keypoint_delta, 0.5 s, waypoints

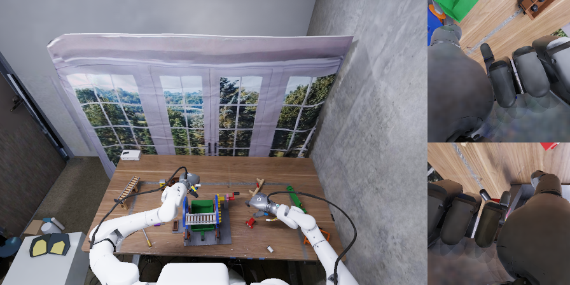R 201 1169 614, 2 97 26, 46 22 -86, 40, tips -75 -137 228, -73 -186 229, -35 -148 128, -15 -150 123, 1 -156 117. L -107 1045 656, -2 100 -1, -7 0 100, 33, tips -59 149 220, -58 192 221, -27 155 120, -5 155 118, 13 161 109. Camera 1312, -1 71 70, 100 1 0

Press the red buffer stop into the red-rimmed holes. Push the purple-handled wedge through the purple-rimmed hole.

R479521490524502502540494498t500500500i500501500m500500500 L453460517513499510515501502m500500500l500500500
